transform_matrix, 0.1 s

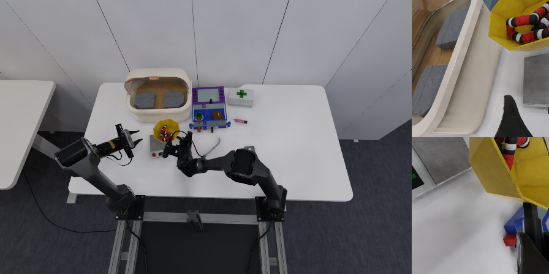R 289 87 130, 79 18 -59, 61 -35 71, 15. L 311 306 137, 64 -59 -49, -74 -31 -60, 35. Camera -175 -42 1079, 45 2 -89, 1 -100 -2
right matrix: 0.079 0.610 0.788 0.289 0.917 -0.354 0.182 0.087 0.390 0.709 -0.588 0.130; gripper: 0.015
left matrix: -0.203 -0.739 0.642 0.311 -0.749 -0.306 -0.588 0.306 0.631 -0.601 -0.491 0.137; gripper: 0.035

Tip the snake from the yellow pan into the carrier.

right matrix: 0.126 0.588 0.799 0.296 0.907 -0.395 0.147 0.035 0.402 0.706 -0.583 0.165; gripper: 0.000
left matrix: -0.203 -0.739 0.642 0.312 -0.749 -0.305 -0.588 0.306 0.631 -0.600 -0.492 0.137; gripper: 0.036
